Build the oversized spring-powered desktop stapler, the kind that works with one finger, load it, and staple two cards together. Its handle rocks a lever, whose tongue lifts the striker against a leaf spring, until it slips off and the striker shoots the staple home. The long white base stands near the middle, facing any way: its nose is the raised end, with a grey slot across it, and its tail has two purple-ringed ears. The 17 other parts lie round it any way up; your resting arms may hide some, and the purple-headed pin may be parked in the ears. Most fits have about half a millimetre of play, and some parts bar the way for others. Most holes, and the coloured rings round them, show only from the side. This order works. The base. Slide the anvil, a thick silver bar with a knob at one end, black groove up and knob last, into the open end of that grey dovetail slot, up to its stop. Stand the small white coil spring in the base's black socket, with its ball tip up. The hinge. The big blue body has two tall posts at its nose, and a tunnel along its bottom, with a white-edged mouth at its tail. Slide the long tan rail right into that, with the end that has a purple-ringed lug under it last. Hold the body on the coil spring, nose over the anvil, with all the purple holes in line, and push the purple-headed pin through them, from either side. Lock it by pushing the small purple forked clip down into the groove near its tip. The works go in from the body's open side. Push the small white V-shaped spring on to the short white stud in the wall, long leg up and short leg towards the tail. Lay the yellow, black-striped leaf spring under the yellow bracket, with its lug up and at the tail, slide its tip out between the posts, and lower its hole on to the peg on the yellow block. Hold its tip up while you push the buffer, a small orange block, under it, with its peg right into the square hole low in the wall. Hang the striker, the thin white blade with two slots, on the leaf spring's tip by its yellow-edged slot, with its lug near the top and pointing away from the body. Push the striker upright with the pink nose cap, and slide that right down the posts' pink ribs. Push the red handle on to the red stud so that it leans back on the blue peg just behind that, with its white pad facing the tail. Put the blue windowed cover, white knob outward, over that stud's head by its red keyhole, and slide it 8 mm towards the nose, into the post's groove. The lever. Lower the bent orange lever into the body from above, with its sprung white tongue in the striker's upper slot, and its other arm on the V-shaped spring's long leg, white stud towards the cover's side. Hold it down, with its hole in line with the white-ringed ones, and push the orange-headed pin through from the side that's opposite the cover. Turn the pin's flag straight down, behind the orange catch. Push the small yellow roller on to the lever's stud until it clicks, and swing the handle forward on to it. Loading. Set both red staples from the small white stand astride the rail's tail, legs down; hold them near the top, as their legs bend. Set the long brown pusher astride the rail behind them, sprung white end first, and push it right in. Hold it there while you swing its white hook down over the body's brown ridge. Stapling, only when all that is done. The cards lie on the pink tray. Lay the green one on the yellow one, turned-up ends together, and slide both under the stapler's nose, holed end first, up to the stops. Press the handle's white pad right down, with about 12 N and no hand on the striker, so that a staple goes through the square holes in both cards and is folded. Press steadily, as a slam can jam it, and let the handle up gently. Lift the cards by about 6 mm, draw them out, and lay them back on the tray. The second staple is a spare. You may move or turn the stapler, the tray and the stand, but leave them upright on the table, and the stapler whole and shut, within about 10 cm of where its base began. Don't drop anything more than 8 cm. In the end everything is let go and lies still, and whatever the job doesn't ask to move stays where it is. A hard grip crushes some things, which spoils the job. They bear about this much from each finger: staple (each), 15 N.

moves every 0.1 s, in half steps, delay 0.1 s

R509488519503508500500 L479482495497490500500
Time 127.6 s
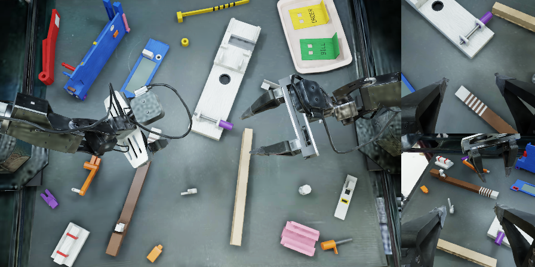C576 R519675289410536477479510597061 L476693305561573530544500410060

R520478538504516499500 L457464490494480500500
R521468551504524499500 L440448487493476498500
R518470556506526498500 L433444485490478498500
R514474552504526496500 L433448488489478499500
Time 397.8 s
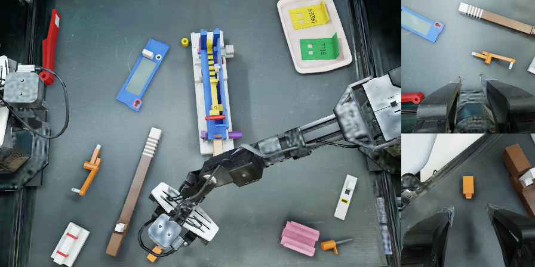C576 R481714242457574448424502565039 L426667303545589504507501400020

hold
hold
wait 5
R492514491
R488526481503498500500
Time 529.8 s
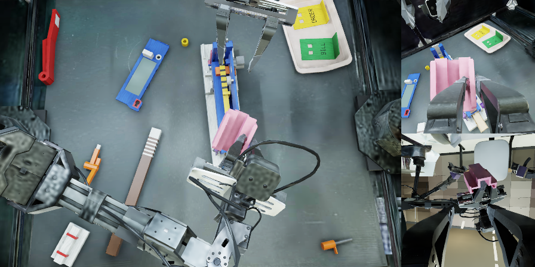C576 R512642309477536410597498474040 L515652287528533590593512466006

R505490493 L483470520512488487494
R504492496 L485474522510492491494
R503494497 L487482522509492492494
R501498499 L489482521509494492494
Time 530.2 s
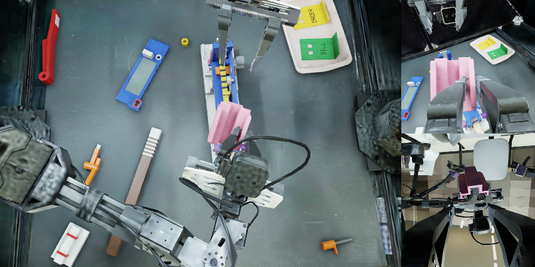C576 R513640308477536410597499475040 L513648289526527593596506471006

L490484522509494492494
L490484522507494493494
L490484525507492493494
L492488524507492496494
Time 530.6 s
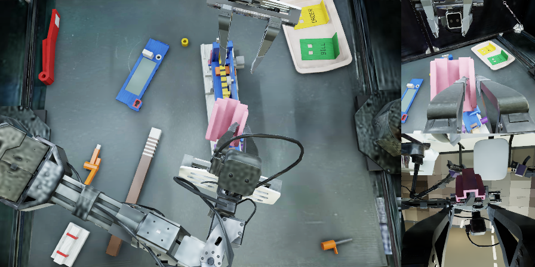C576 R513640308477536410597499475040 L512647290526524594596502473006

L493492522506494500494
L496494520506496500494
L496494517
L496498517
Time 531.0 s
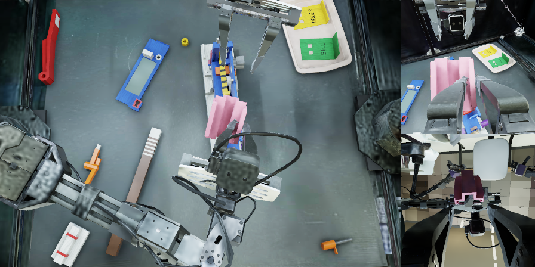C576 R513640308477536410597499475040 L511646291525523594597501474006

L496496517
L496498514
L498498507
L498498504
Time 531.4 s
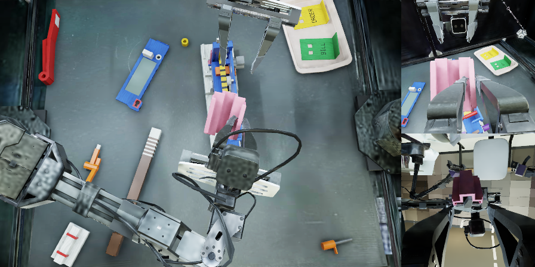C576 R513640308477536410597499475040 L511646293523521595597502476006

hold
hold
R495506488500496503500
R490512477498494507500
R488516465497494508500
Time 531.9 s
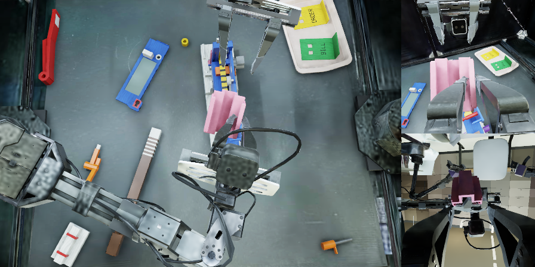C576 R513641306478536409597500476040 L511646293523521595597502476006

R487518461497494505500
R489514475
R491512478
R493514480
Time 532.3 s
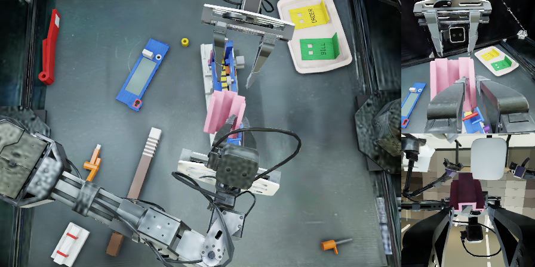C576 R511643301479534408598502479040 L511646293523521595597502476006

R493514480
R494510481
R497504484
R497504484
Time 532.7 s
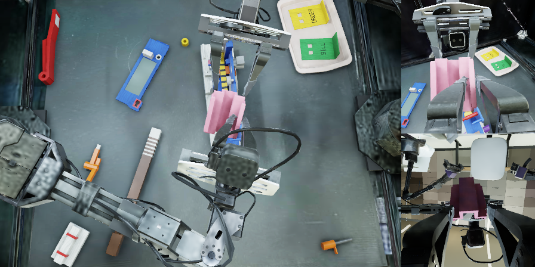C576 R510645298479534408598501479040 L511646293523521595597502476006

R497504484
R495504483
R496502487
R499500493
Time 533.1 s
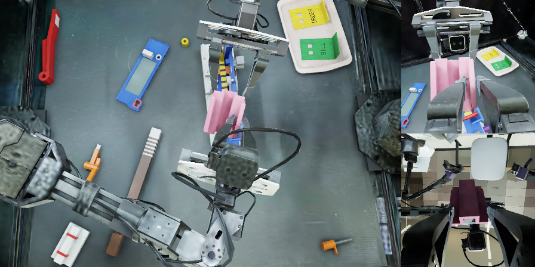C576 R509646296479534408598501479040 L511646293523521595597502476006

hold
hold
hold
R500496500500500503461
R499498499500500503461
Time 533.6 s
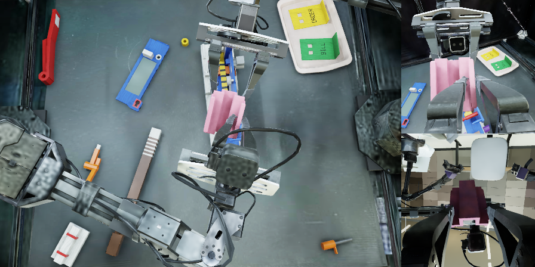C576 R509646296479534408598502478026 L511646293523521595597502476006

R500498500500500503474
R500500500500500500475
R500498500500500500475
R500500500500500500475
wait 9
L501500501500500500514
L501500499500500500513
L501500499500500500511
